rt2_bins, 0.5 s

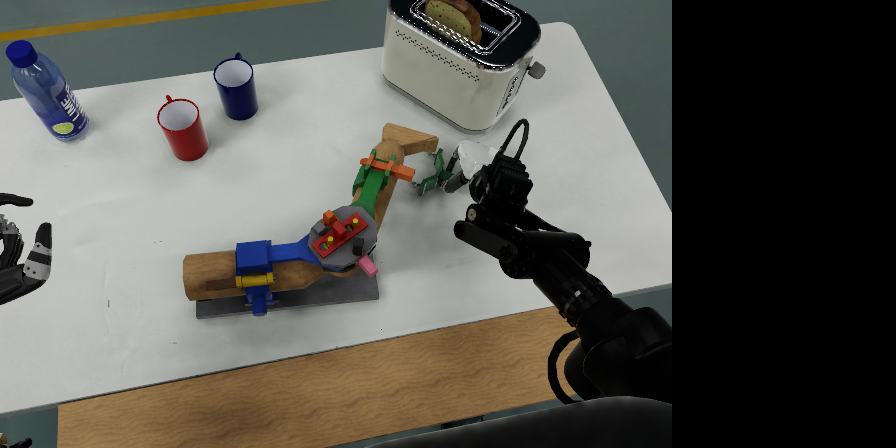R 594 -251 18, 40 58 -70, 83 -55 2, 19, tips -58 127 175, -65 171 193, -64 126 142, -82 132 131, -102 138 120. L 419 281 364, 41 -87 26, 80 49 36, 23, tips 20 125 183, 21 185 193, 28 136 142, 50 141 136, 71 145 129. Camera 98 30 867, 46 -8 -89, -17 -99 0

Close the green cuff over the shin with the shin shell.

0 126 126 178 140 129 135 255 128 128 128 128 128 128 128 128 128 128 128 128 128 128 128 127 100 120 168 125 111 167 128 127 128 128 129 128 128 128 128 128 128 128 128 128 128
